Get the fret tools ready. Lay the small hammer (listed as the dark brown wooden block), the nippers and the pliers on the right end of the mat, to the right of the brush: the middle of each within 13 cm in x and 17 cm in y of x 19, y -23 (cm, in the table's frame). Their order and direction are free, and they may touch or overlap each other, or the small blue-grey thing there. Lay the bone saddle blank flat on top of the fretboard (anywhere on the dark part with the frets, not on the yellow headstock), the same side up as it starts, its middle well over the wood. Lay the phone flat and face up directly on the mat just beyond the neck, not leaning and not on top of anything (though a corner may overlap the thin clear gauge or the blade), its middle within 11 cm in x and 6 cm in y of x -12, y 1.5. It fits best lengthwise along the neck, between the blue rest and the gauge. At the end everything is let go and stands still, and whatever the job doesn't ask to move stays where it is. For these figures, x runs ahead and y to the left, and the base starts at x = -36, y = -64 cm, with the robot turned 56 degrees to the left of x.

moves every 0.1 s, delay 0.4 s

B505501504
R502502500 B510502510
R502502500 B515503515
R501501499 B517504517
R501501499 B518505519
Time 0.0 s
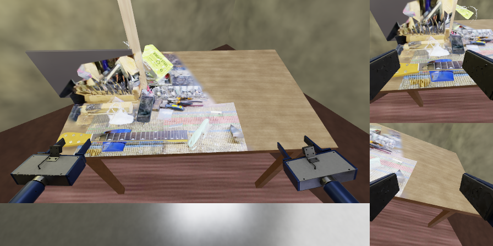C554 R598641338498539592595472514087e615621198 L401641336499539592600502500086e400624194 E500552

R502502500 B518505519
B518505519
B519505519
B519505519
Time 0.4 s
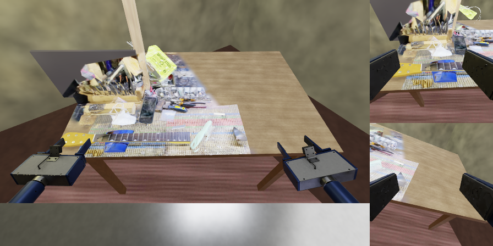C552 R597636339498538592595472514087e615617197 L400637336499539592600502500086e400620193 E500552

B519505520
B519505520
B518505520
B518505519
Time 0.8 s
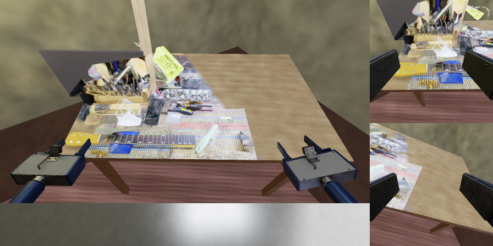C552 R600634338498539592595472514087e618615196 L403634334499539592600502501086e403617192 E500552

B518505519
B518505519
B519505519
B519505519
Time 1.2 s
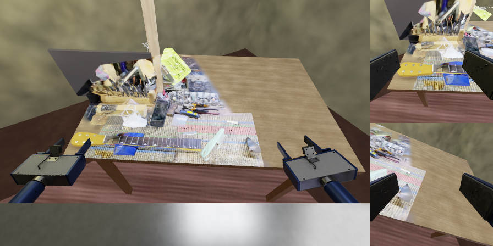C553 R598640338498539592595472514087e616621196 L401641335499539592600502501086e400624192 E500552

B519504519
B518504519
B518504520
B518505519
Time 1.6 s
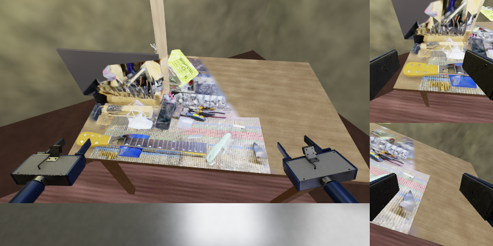C552 R597636337499539592595472513087e613617195 L400636336500539592600502500086e398620193 E500552

B519505520
B519505519
B519505519
B519505519
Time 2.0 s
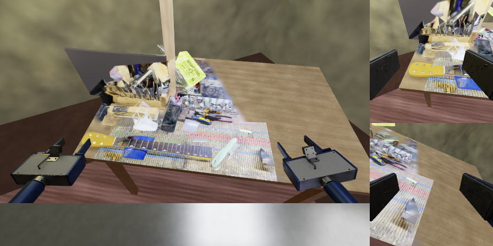C553 R597640337498539592595472514087e615621195 L400640333499539592600502501086e400623191 E500552

B518505519
B518505519
B518505520
B519504520
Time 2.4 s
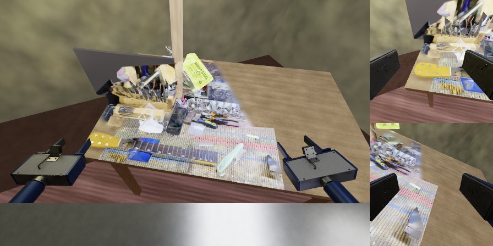C552 R592641341498539592595472514087e610622199 L395641338499539592600502501086e394624195 E500552

B519504519
B519504519
B519505519
B519505519
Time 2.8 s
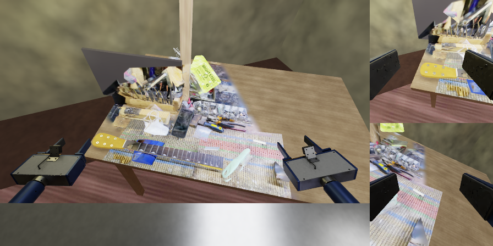C553 R597640339498539592595472514087e614621197 L400640337499539592600502500086e399623194 E500552

B519505520
B519505520
B518505519
B518505519
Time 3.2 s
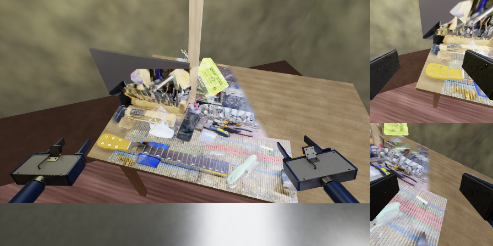C552 R597638339498539592595472514087e614619197 L400638337499539592600502500086e399621194 E500552

B518504519
B519504519
B519504519
B519505519
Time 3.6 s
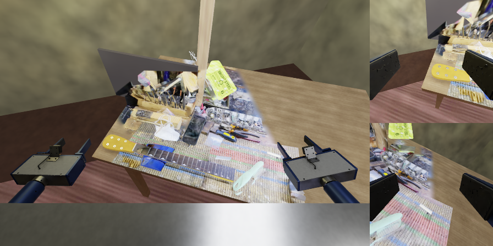C553 R598641335498539592595472514087e616621193 L401641332499539592600502500086e400624189 E500552

B519505519
B519505520
B519505520
B518504520
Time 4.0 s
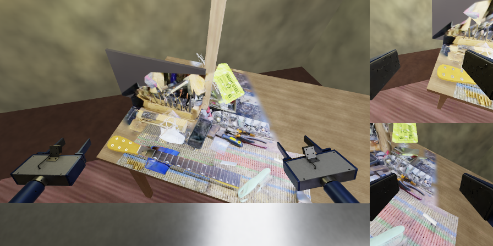C553 R597636339497539592595472515087e617617197 L400636333498539592600502502086e401619191 E500552

B518504519
B518504519
B514503513
B509503508
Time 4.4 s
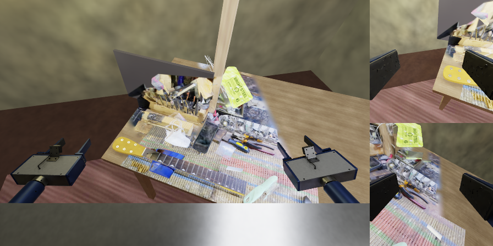C552 R596639338498539592595472514087e614620196 L399639336499539592600502500086e398622193 E500552

B505502504
hold
hold
hold
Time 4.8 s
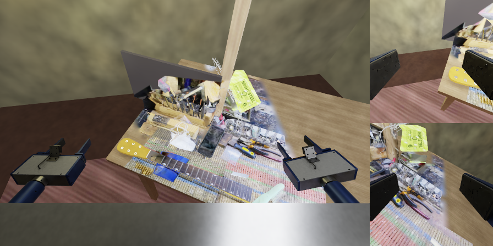C553 R599640337498539592595472514087e617621195 L402641334499539592600502500086e401624192 E500552

hold
R504507497493497497460
R509514494486495494460
R515520492479493491470
R518525489474490489483
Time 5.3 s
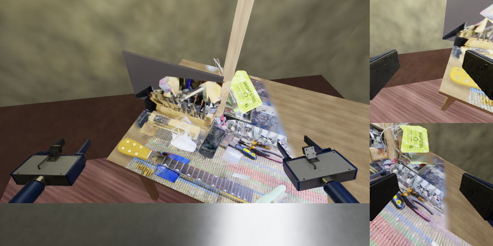C553 R599640336498539592595472514087e620621196 L403641334499539592600502500086e401624192 E500552

R521527488470488486493
R522530487467487485500
R527533486467482488500
R530537484467480492500
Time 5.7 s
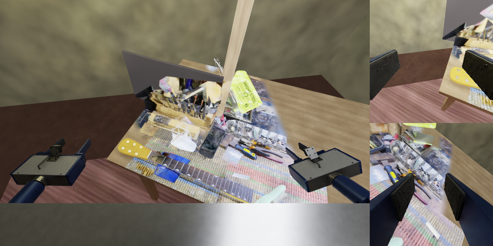C553 R605650332496565576589468533037e634619211 L403641334499539592600502500086e401624192 E500552

R530534485470482493500
R525529487474482494500
R518523491480487496500
R510517496487491498500
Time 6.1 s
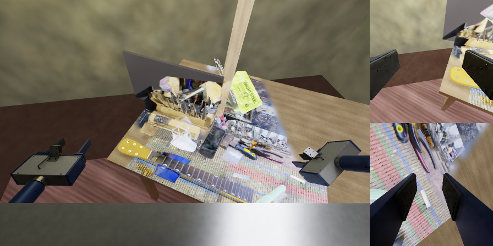C553 R616667325497594533569479569035e652611238 L403641334499539592600502500086e401624192 E500552

R505517498494496499500
R501516500
R500511499
R500506499
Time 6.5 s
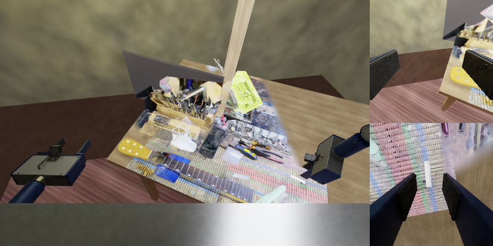C553 R625678320500600501552499586035e655605252 L403641334499539592600502500086e401624192 E500552

R500502500
hold
hold
hold
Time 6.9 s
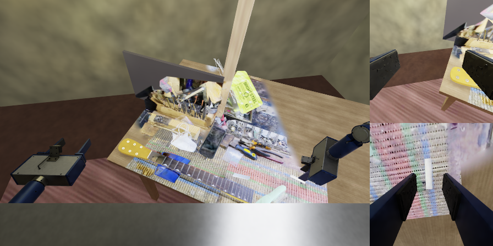C553 R625682321501600501552499586035e653607254 L403641334499539592600502500086e401624192 E500552

R499510499500497500489
R498519498500495500489
R499518498
R500514499
R500511500
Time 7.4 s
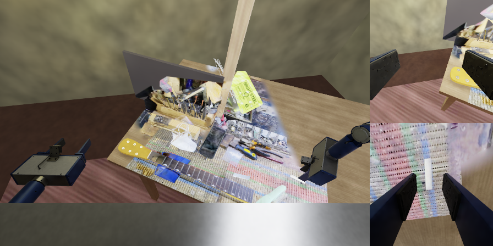C553 R625684321501600501550499587028e652608254 L403641334499539592600502500086e401624192 E500552

R499509500
R499506500
R500503500
R500501500500500500484
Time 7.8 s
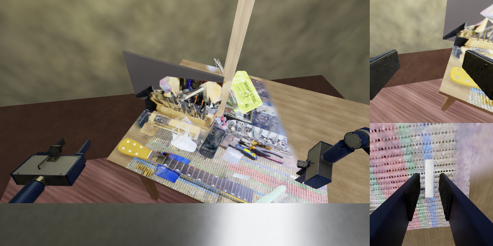C553 R625691320501600501548499588025e651610253 L403641334499539592600502500086e401624192 E500552

R500500500500500500484
R500500500500500500495
hold
hold
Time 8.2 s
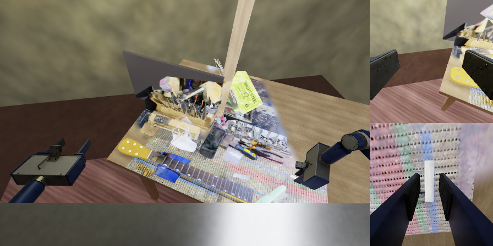C553 R625692320501600501548499588014e650610252 L403641334499539592600502500086e401624192 E500552

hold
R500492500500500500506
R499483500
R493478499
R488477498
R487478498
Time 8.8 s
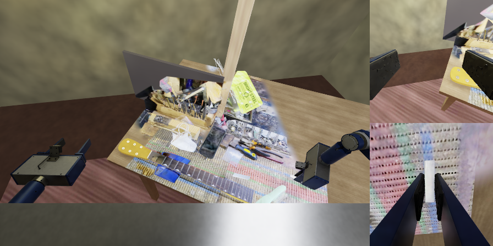C553 R624692320500600500548500588013e650610253 L403641334499539592600502500086e401624192 E500552

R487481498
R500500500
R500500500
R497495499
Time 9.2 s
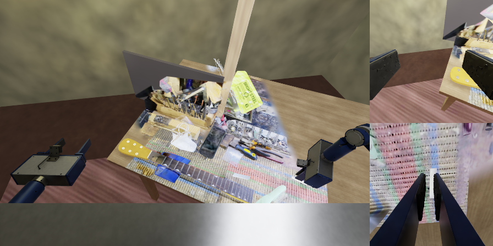C553 R620682319500600500548500588010e651609254 L403641334499539592600502500086e401624192 E500552

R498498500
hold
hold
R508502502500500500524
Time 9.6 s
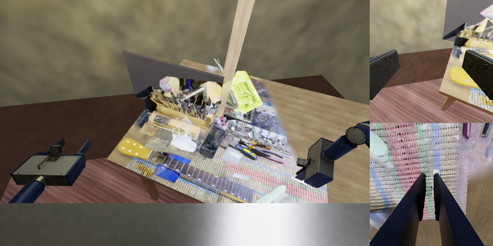C553 R619680318500600500547500588009e651608254 L403641334499539592600502500086e401624192 E500552

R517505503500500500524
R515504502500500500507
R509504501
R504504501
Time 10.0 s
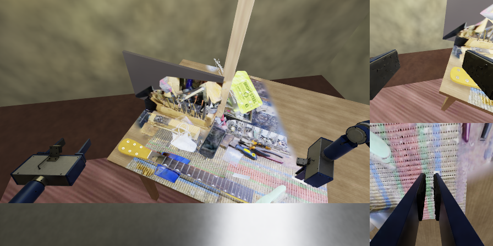C553 R620680319500600501548499588026e652608254 L403641334499539592600502500086e401624192 E500552

R501504500
R500502499
hold
hold
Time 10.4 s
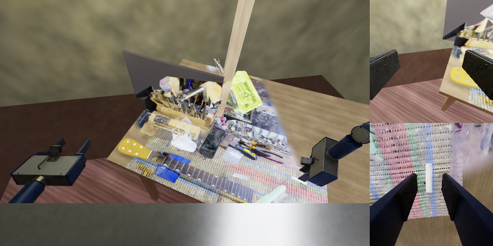C553 R624682320500600501548499588033e653607254 L403641334499539592600502500086e401624192 E500552

hold
hold
R502509497500500500491
R504518494500499500491
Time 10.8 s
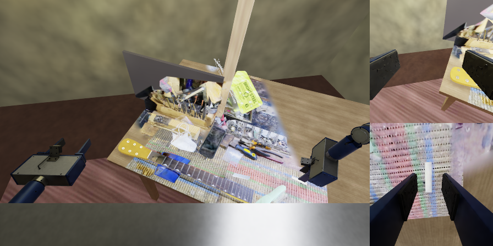C553 R625683320501600501548499588033e653607253 L403641334499539592600502500086e401624192 E500552

R503519495
R501516499
R500512500
R500510500
R500507500
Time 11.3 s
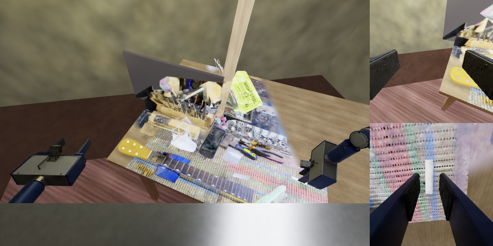C553 R626688318501600501547499588025e652608251 L403641334499539592600502500086e401624192 E500552

R500503500
R500501500500500500484
R500501500500500500484
R501500500500500500493
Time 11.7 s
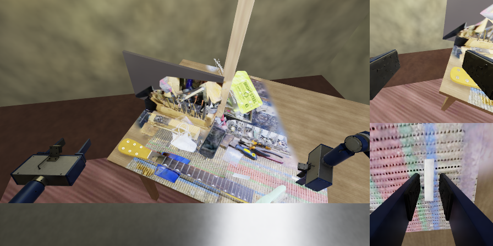C553 R626693319501600501547499588025e651610251 L403641334499539592600502500086e401624192 E500552

R500498500
hold
hold
R500491500500500500506
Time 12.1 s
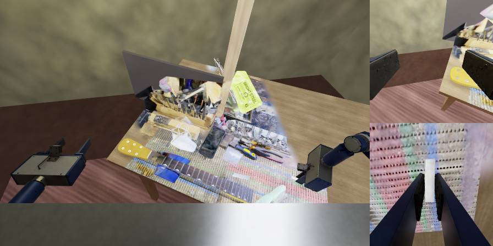C553 R626693318500600500547500588013e651610251 L403641334499539592600502500086e401624192 E500552

R499482500
R493478500
R488477498
R486479499
R487481499
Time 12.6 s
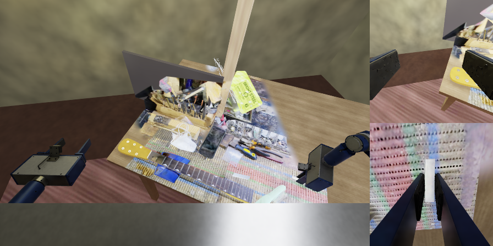C553 R626689318500600500547500588013e652609251 L403641334499539592600502500086e401624192 E500552

R493489500
R499497500
hold
hold
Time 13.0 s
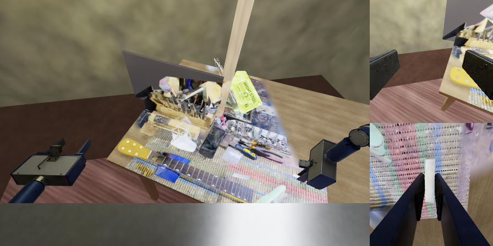C553 R620680317500600500547500588013e652608253 L403641334499539592600502500086e401624192 E500552

hold
R485499499
R470499497500499500500
R455498494
R445497493500498500500
R439497493500497500500
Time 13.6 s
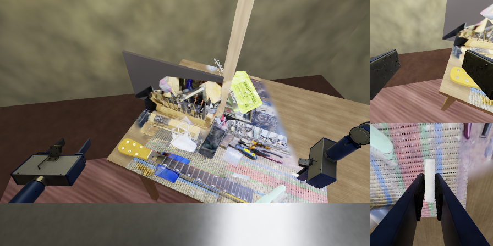C553 R618679317501600500547500588013e650609254 L403641334499539592600502500086e401624192 E500552

R437497493500497500500
R436497493501497501500
R435496493501497501500
R435496492
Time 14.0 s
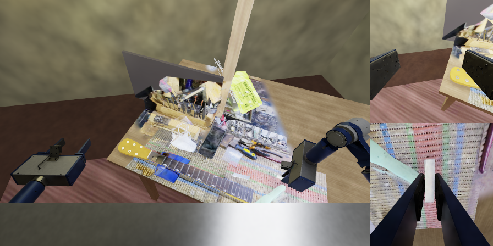C553 R596679313501600499545500589013e639617260 L403641334499539592600502500086e401624192 E500552

R437497492500497500500
R445500493500497501500
R455502495
R474511496
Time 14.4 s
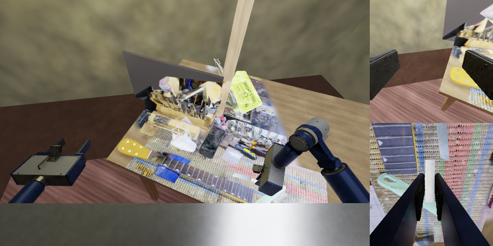C553 R568677310500600500541500591012e620625266 L403641334499539592600502500086e401624192 E500552

R491519499
R498517499
R499511499
R500506500500499500514
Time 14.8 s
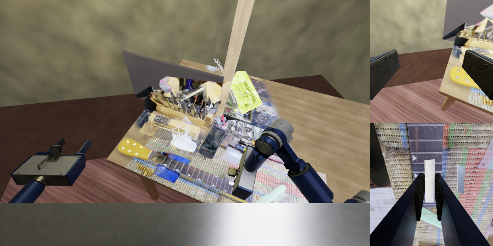C553 R549679308499600501539499592013e605628269 L402641334499539592600502500086e401624192 E500552

R500503500500499500514
R500501500500500500505
hold
hold
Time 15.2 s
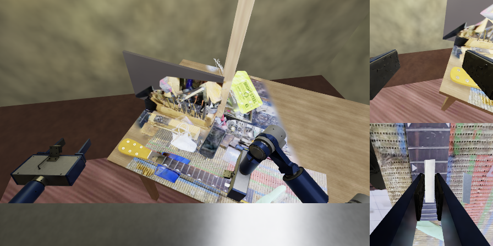C553 R549684308500600501539499592021e604629267 L403641334499539592600502500086e401624192 E500552

hold
R499488501
R499477503
R496481513502511500540
R493488520503522500540
R489494529504529501537
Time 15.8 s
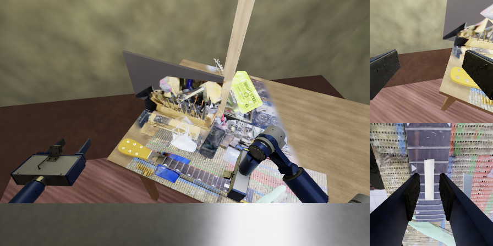C553 R550683307501600500539500592026e603629267 L403641334499539592600502500086e401624192 E500552

R487497536506534501520
R486497538506536501505
R486497538506537501500
R486498538506537501500
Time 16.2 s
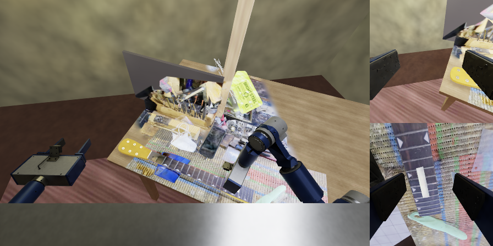C553 R547677316500600504564496577080e596628270 L403641334499539592600502500086e401624192 E500552

R486498538506536501500
R485497538506536501500
R485497538506536501500
R487497535505532501500
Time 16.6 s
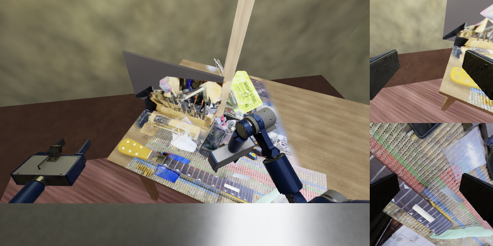C553 R542676333504599513595492529085e581626272 L403641334499539592600502500086e401624192 E500552

R488497531505528501500
R490497524504523501500
R492498518502518500500
R496499510501509500500
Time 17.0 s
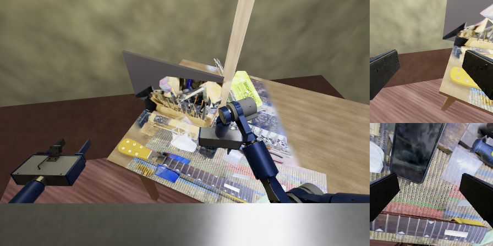C553 R537676349511598517596494474085e565619277 L403641334499539592600502500086e401624192 E500552

R499499503
hold
hold
hold
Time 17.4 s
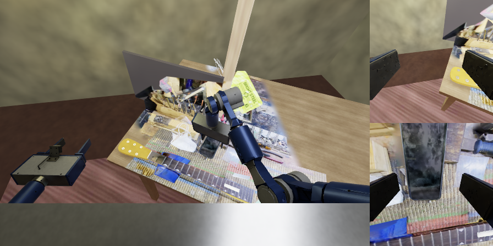C553 R533674358515597518586496449085e557612282 L403641334499539592600502500086e401624192 E500552

R500508503502500502500
R500517506503501504500
R502522505
R503523504
R502518503
R502513502
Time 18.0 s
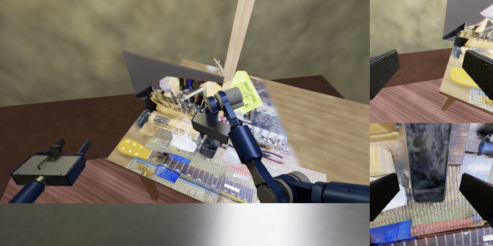C553 R533678359512597521586500449085e558612282 L403641334499539592600502500086e401624192 E500552

R501509502
R501507502
R501504501500500500472
R500501500500500500472
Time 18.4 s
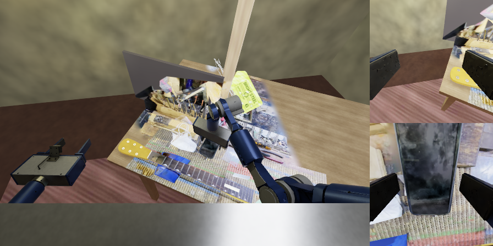C553 R534686360512597520586500449085e559613281 L403641334499539592600502500086e401624192 E500552

R500500500500500500484
R500500500500500500484
R500500500500500500484
R499493497
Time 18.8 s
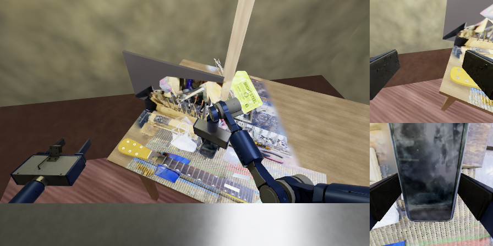C553 R534688360512597520586500449074e559613281 L403641334499539592600502500086e401624192 E500552

R497486495
R497482493
R499479492
R500481492
R501482493
R500490496
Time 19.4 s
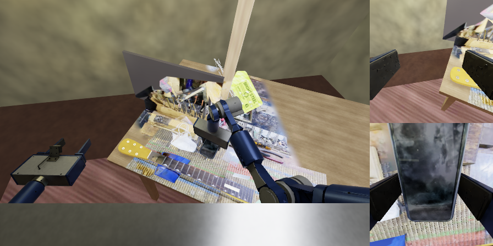C553 R534683358512597520586500448074e559614280 L403641334499539592600502500086e401624192 E500552

R500498499
hold
hold
R500501497499491500490
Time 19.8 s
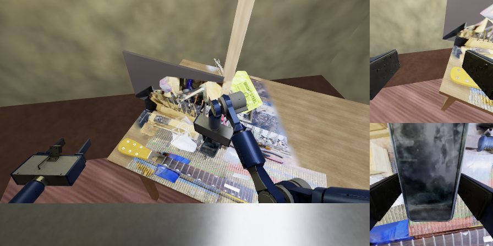C553 R534676356512597520586500448074e558615279 L403641334499539592600502500086e401624192 E500552

R501501494497483499490
R503502490496475499490
R503502488495469499490
R504504486494464498490
R504503485494461498490
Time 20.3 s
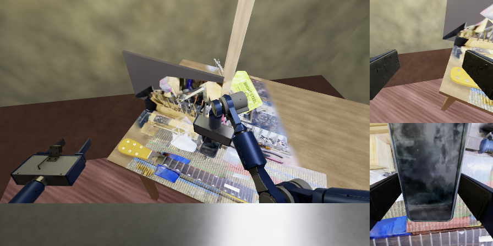C553 R534676355510598519592498460074e561616278 L403641334499539592600502500086e401624192 E500552

R504503485495461498490
R504504485494461498490
R504503485494460498490
R504502485494460498490
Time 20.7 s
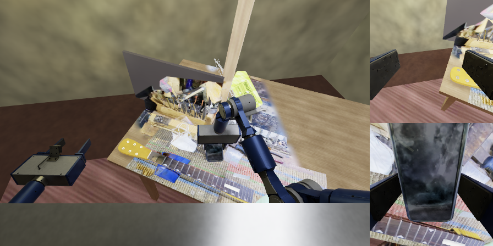C553 R535678348503599514599495515074e569619279 L403641334499539592600502500086e401624192 E500552

R504504487494464498490
R503505490495467499490
R502510492497477499490
R502515493498487499490
